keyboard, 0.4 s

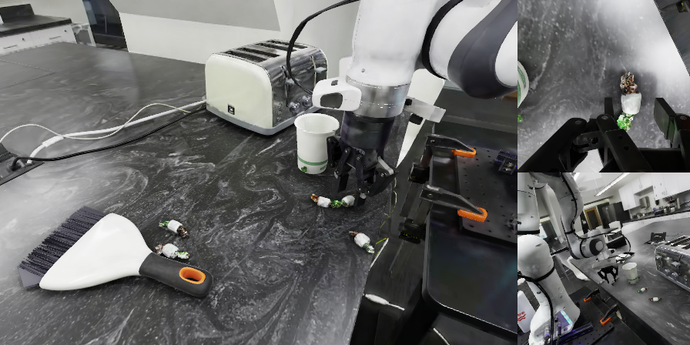R 169 356 421, 0 100 0, 49 0 -87, 44. Camera 385, 0 59 81, 100 0 0

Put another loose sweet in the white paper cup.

> a1 f7 e1
